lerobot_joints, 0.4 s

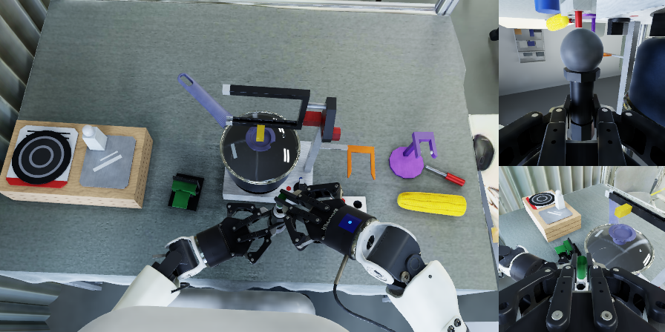R joints -4 -31 16 -131 42 -15 59, 334 -91 270, 51 71 -49, 81 -58 -1, 15. L joints -3 3 -33 -78 93 31 -18, 331 -86 146, 43 -90 7, 90 44 0, 26. Camera 122 -36 988, 36 1 -93, 4 -100 0
{"right_j1.pos": -4.4, "right_j2.pos": -30.8, "right_j3.pos": 16.1, "right_j4.pos": -130.9, "right_j5.pos": 42.1, "right_j6.pos": -14.7, "right_j7.pos": 59.0, "right_grip.pos": 16, "left_j1.pos": -3.0, "left_j2.pos": 2.6, "left_j3.pos": -33.3, "left_j4.pos": -78.1, "left_j5.pos": 92.9, "left_j6.pos": 31.3, "left_j7.pos": -18.3, "left_grip.pos": 30}

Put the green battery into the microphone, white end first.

{"right_j1.pos": -3.3, "right_j2.pos": -30.6, "right_j3.pos": 16.4, "right_j4.pos": -130.0, "right_j5.pos": 43.2, "right_j6.pos": -15.6, "right_j7.pos": 57.7, "right_grip.pos": 0, "left_j1.pos": -3.0, "left_j2.pos": 2.6, "left_j3.pos": -33.3, "left_j4.pos": -78.1, "left_j5.pos": 92.9, "left_j6.pos": 31.3, "left_j7.pos": -18.3, "left_grip.pos": 0}
